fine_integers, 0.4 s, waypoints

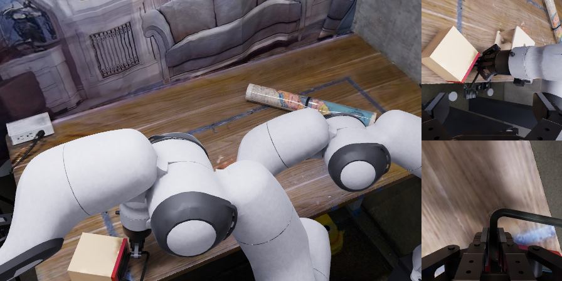R 373 466 54, 4 12 -99, -92 40 2, 8. L 306 696 358, 26 -69 -68, 1 -70 71, 83. Camera -324 591 1178, 62 -31 -72, -44 -90 0
37266,46610,5399,-16654,25484,1231,826,30632,69553,35752,23306,1392,3031,8282

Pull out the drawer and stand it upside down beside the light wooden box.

37310,47001,5001,-16693,25306,1141,0,29890,69386,36577,24247,1335,3607,8277
